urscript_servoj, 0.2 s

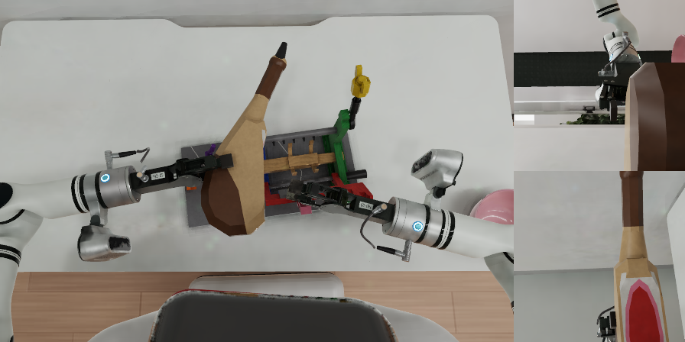R joints -10 107 -98 -81 122 79 -19, 242 -50 278, 27 96 -1, 0 -1 -100, 57. L joints -8 -106 93 59 -123 -88 -158, 282 61 277, 18 -98 0, 0 0 -100, 50. Camera 145 3 861, 22 1 -98, -2 -100 -2
servoj([-0.1728, 1.8650, -1.7175, -1.4061, 2.1219, 1.3710, -0.3335]) # right
rq_move(6) # right
servoj([-0.1400, -1.8511, 1.6209, 1.0327, -2.1513, -1.5275, -2.7653]) # left
rq_move(38) # left

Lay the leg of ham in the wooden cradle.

servoj([-0.1069, 1.8989, -1.7254, -1.3741, 2.1044, 1.3352, -0.3194]) # right
rq_move(0) # right
rq_move(226) # left
